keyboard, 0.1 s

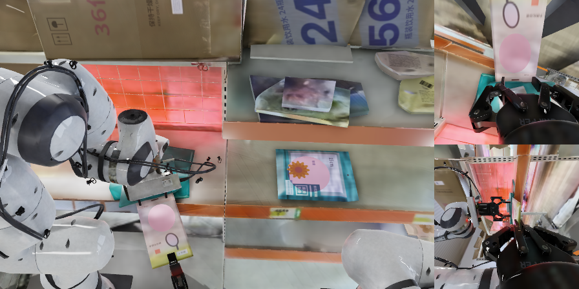R -122 1065 466, -34 0 94, 0 100 0, 8. L -191 1054 647, 2 100 -5, -94 0 -33, 74. Camera 1086, 0 78 63, 100 0 0

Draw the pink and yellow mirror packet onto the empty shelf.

R> d3 r1 s7 x8 L> f1 x1
